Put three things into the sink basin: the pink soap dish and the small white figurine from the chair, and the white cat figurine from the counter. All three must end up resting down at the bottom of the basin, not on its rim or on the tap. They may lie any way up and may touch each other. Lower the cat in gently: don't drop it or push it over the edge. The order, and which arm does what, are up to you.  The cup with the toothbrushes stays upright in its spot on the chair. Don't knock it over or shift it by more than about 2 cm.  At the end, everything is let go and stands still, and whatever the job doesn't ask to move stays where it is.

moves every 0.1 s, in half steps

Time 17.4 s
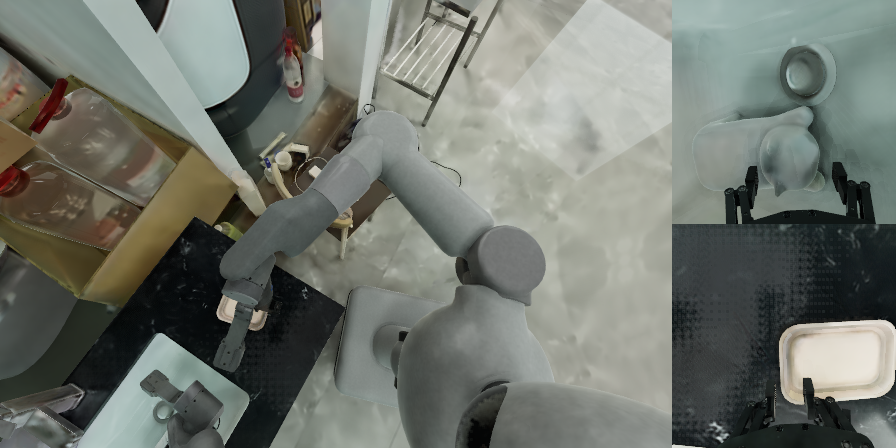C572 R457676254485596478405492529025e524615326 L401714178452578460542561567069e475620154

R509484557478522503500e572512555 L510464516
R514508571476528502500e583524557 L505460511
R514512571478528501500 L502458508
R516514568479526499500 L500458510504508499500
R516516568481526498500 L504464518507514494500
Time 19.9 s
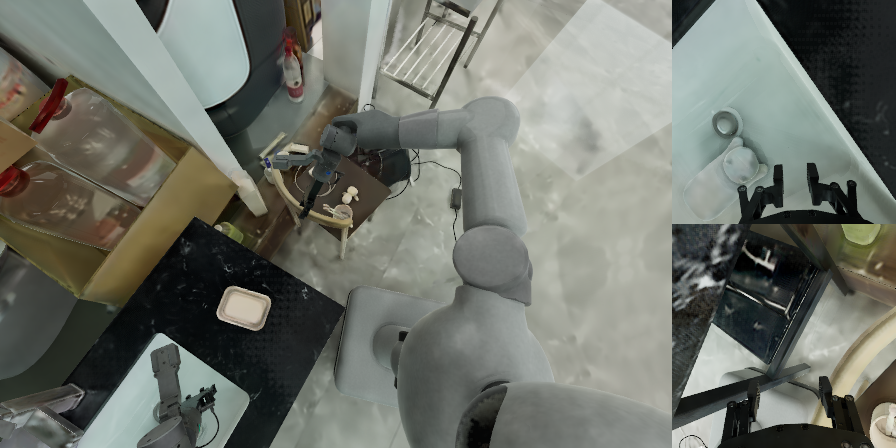C572 R475710332455578457498548588055e575623343 L420685206468594509587525541022e484591141

R521548557492532494500 L519478528505512497500
R521548555492532494500 L519478528505512497500
R525552554492534494500 L519478530505514497500
R526552551492534494500 L519480530505514497500
R532554548494534493500 L520482532505512497500
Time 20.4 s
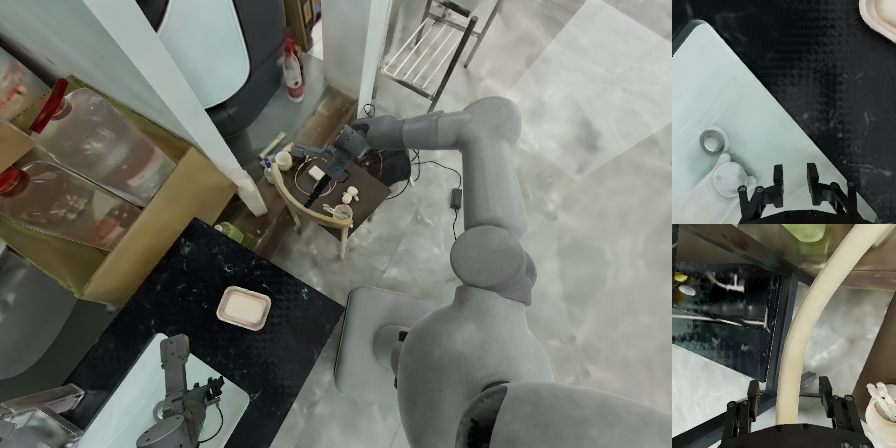C572 R480722345446577466526553580055e576624342 L426681213474595517592520532022e485589142

R532554548494534493500 L520482532505512497500
R537554543494534493500 L522484532505514497500
R536556541494534493500 L522486532506514499500
R539556536496532493500 L522488532505514497500
R539558536496532493500 L524488533505514497500
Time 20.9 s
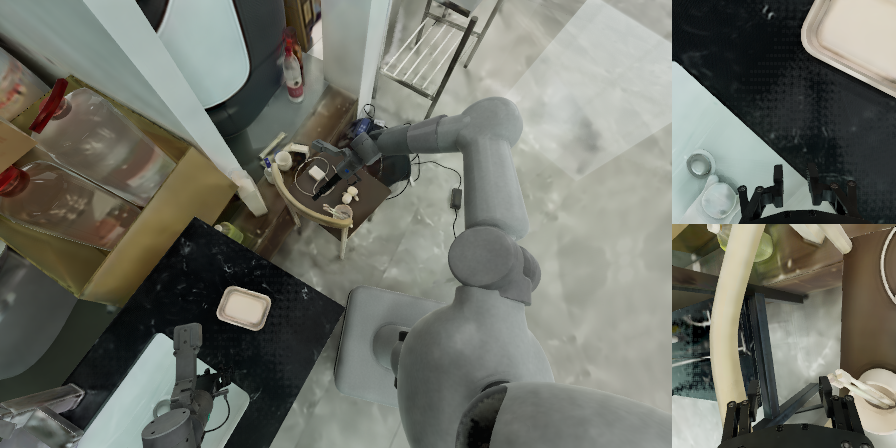C572 R487735356441578480551555566055e577626342 L432679220480595523596515522022e485587143

R538558532496534493500 L522488532503514497500
R540560532498536492500 L524488531503514497500
R539560528500536492500e509522496 L522490534505514497500
R538560524500536490500e509526496 L522490532505514497500
R539558520500536490500 L522492532503514497500
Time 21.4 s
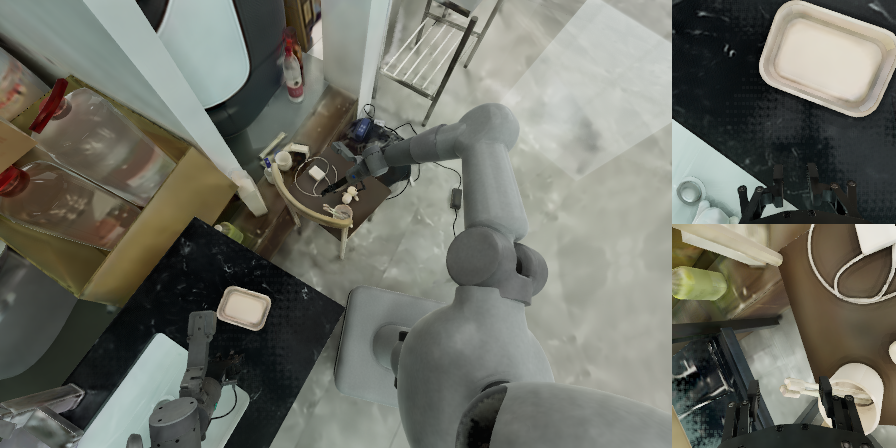C572 R496749365443582499573551544055e578631341 L438677228487595529599511511022e485586146

R537558518500536490500 L522492532503514497500
R530552514498536490500 L522492532503516497500
R528552514498536490500 L522492532503516497500
R532550515497538488500 L522492532503514495500e492510510
R536552512497538486500 L522492532503514495500e492512508
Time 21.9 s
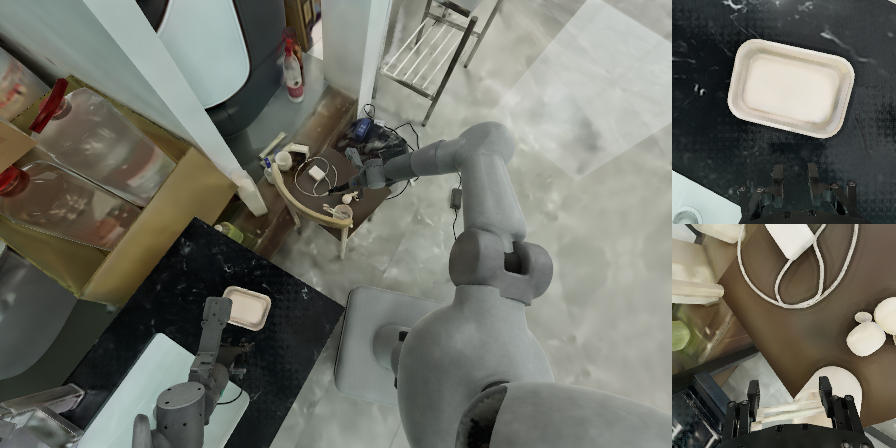C572 R504761370454587516589543518055e581641338 L444676235494595532600507498022e484586149

R530548514497536488500 L524496531505516495500
R527546512495536489500 L524496531505516497500
R525544513495538489500 L524496531503514497500
R523544511496538491500 L524494531503516495500
R512526506497522495500 L513496520501510498500
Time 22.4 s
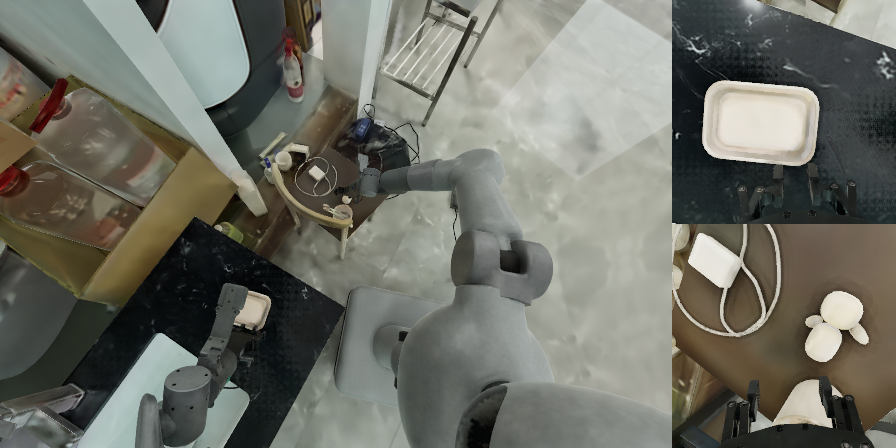C572 R511772373470592525594534489055e582654332 L451675242503594535599503485022e482587153

R509522504497518495500 L510496516501508498500
R509522510499522494500e495546470 L513496520501510498500
R510526506497524495500e494552464 L515496521503510497500
R508518500495516497500 L507498513
R507514504497512497500 L504498509502504500500
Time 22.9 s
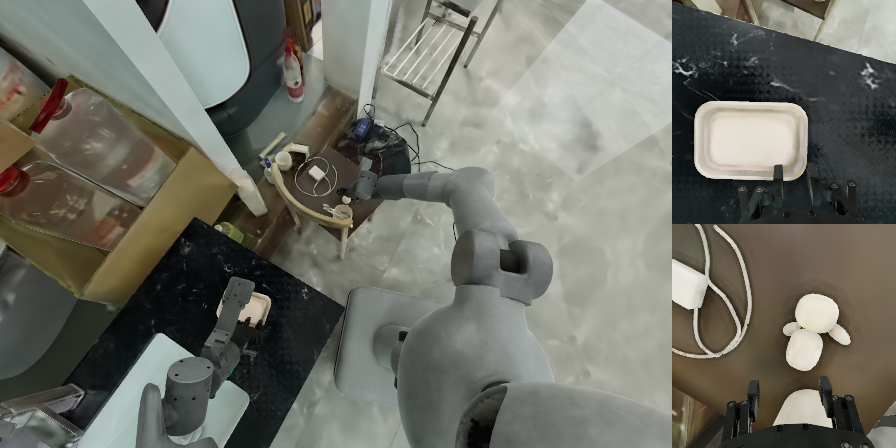C572 R514777374479594527592528474055e581663326 L454675246507593536598501479022e482587155

R504512507500512498500 L507498511500506500500
R503512503500512498500e494532475 L509498510
R503510503499510496500e495534470 L507498511502504500500
R504514499496512499500 L507496511502506500500
R506514501498512499500 L507498511501506498500
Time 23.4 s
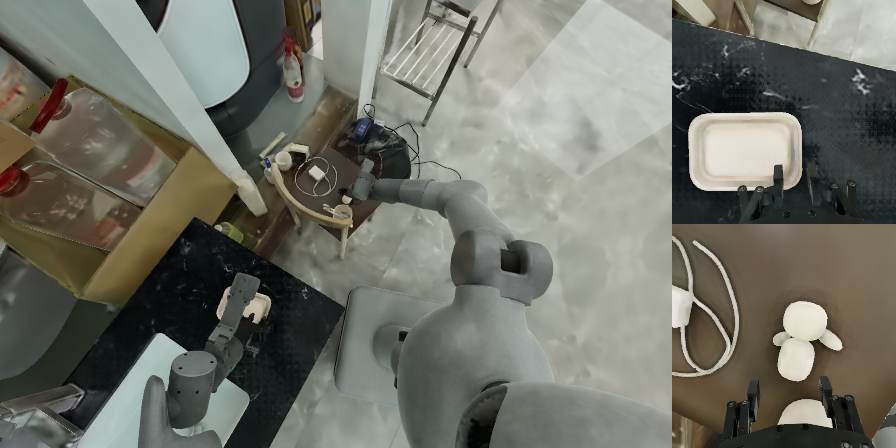C572 R516780375485595529590525465055e579668322 L456674248509593536597500474022e482588157

R502510501498510499500 L504498509e496508501
R498504500e492518483 L501498504
Re497514486
R497502497
R503504497
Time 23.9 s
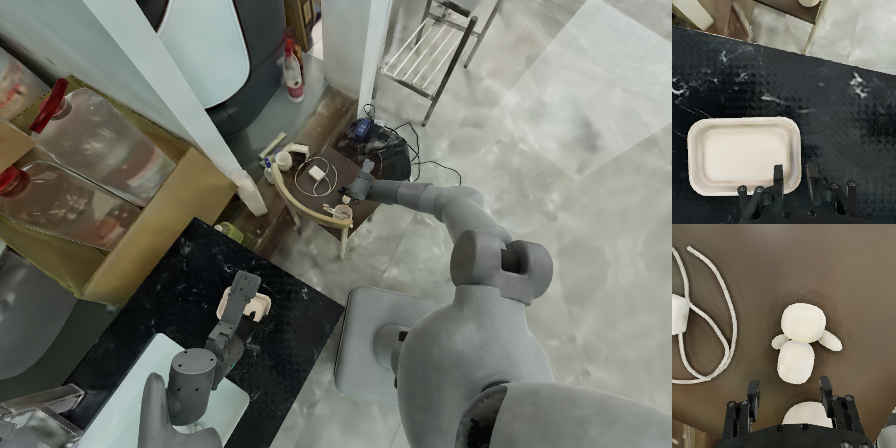C572 R515781376486595528589524462055e578670320 L456674249510593536596500474022e481588157

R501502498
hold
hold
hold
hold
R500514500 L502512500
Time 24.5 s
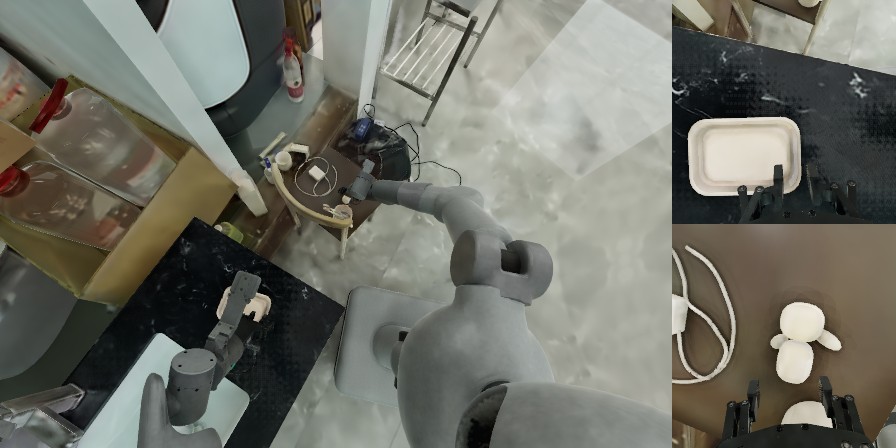C572 R516782376486595528589524462055e577671319 L456674249510593536596500474022e481589157

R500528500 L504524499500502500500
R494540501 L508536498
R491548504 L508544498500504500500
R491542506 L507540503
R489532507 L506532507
